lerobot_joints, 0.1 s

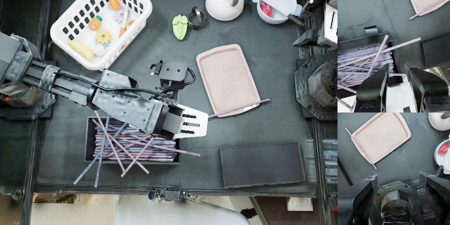R joints -20 -44 29 2 84 -3, 54 -279 278, 10 34 -94, 96 -27 0, 62. L joints -21 26 -35 9 95 -103, -151 -3 222, 13 -14 -98, -14 -98 12, 21. Camera -250 -8 838, 21 3 -98, 1 -100 -3
{"right_j1.pos": -19.9, "right_j2.pos": -44.2, "right_j3.pos": 28.7, "right_j4.pos": 1.8, "right_j5.pos": 84.0, "right_j6.pos": -2.6, "right_grip.pos": 100, "left_j1.pos": -21.0, "left_j2.pos": 25.7, "left_j3.pos": -35.2, "left_j4.pos": 9.5, "left_j5.pos": 94.5, "left_j6.pos": -103.4, "left_grip.pos": 34}

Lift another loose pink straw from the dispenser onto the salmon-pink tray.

{"right_j1.pos": -19.9, "right_j2.pos": -44.2, "right_j3.pos": 28.7, "right_j4.pos": 1.8, "right_j5.pos": 84.0, "right_j6.pos": -2.6, "right_grip.pos": 100, "left_j1.pos": -23.4, "left_j2.pos": 23.0, "left_j3.pos": -30.0, "left_j4.pos": 8.6, "left_j5.pos": 95.3, "left_j6.pos": -112.4, "left_grip.pos": 33}
